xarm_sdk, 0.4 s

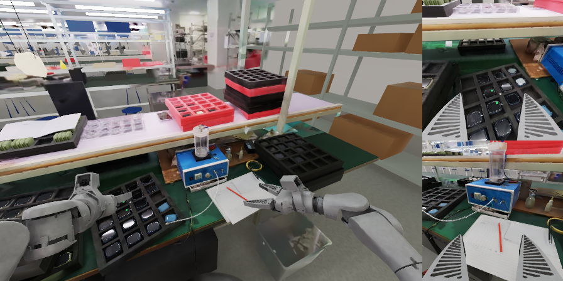R 401 -160 102, 59 66 -46, 75 -66 0, 119. L 321 393 164, 73 22 -64, 29 -96 0, 119. Base. Camera -115 26 671, 86 0 -51, 0 -100 0
right.set_servo_cartesian([400.5, -160.0, 101.8, 179.7, -62.8, 48.7])
right.set_gripper_position(841)
left.set_servo_cartesian([320.6, 392.8, 163.9, 179.7, -50.0, 17.4])
left.set_gripper_position(842)
base.move(0.0, 0.0, 0.0)

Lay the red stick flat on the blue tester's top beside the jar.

right.set_servo_cartesian([400.5, -160.0, 101.6, 179.8, -62.7, 48.6])
left.set_servo_cartesian([320.6, 392.9, 164.0, 179.7, -50.0, 17.3])
base.move(18.7, 5.8, -1.0)
